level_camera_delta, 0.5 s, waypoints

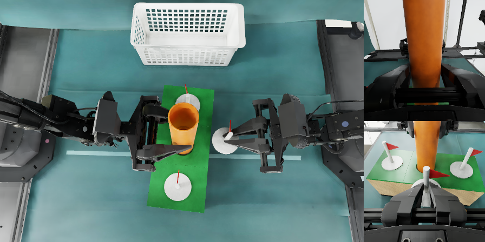R 98 539 120, -92 38 -2, -2 0 100, 7. L 3 488 119, 99 -9 -6, -6 0 -100, 46. Camera 690, -1 96 29, 100 1 0

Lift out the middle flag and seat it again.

R500500500500502500493 L491430499502501501454
